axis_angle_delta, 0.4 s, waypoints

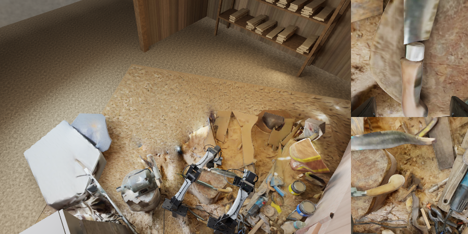R 275 -240 329, 47 -1 -88, -1 -100 0, 98. L 432 34 117, 2 -1 -100, -96 -29 -2, 61. Camera -429 22 1846, 57 23 -79, 37 -93 0

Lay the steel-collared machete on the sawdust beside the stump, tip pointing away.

left position: -0.1 -0.1 -2.3; rotation: 0.37 0.57 -0.73 4.0; gripper: 6.0
